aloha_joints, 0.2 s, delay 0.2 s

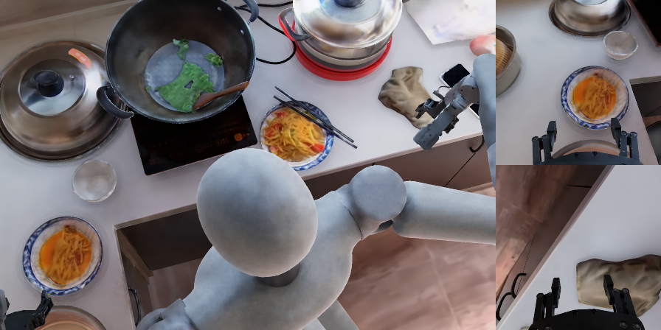R joints -80 48 72 -99 -16 -49 69, 119 -588 48, 15 5 -99, 93 32 16, 55. L joints 60 35 -77 -126 -40 42 -62, 257 415 195, 72 -34 -61, -41 -91 1, 70. Camera -151 159 1437, 29 -21 -93, -58 -82 0
[1.052, 0.611, -1.348, -2.202, -0.691, 0.726, -1.085, 1.00, -1.388, 0.830, 1.259, -1.731, -0.287, -0.860, 1.209, 0.78]

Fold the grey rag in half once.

[1.052, 0.611, -1.348, -2.202, -0.691, 0.726, -1.085, 1.00, -1.377, 0.843, 1.239, -1.724, -0.310, -0.850, 1.199, 0.67]
